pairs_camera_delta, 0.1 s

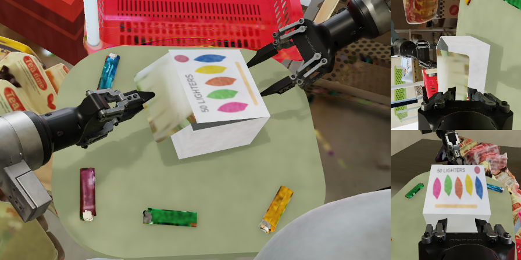R 95 -80 771, -84 47 28, -35 -85 39, 53. L -72 -43 710, 68 -29 67, -47 53 71, 23. Camera 1207, 14 -46 -88

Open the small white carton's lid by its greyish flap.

R: position x=-4 y=+3 z=-2 rotation rx=-0.2 ry=-0.4 rz=-0.4 grip=-1 | L: position x=+1 y=+1 z=-9 rotation rx=-0.1 ry=+0.2 rz=+0.5 grip=-22
